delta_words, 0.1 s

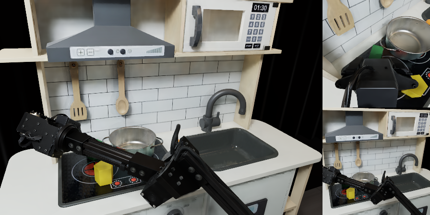R -172 289 488, 29 62 73, 93 -1 -37, 47. Camera 352, 1 37 93, 100 -3 0

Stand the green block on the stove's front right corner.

R away 1 tipaway 1 cw 1 open 1
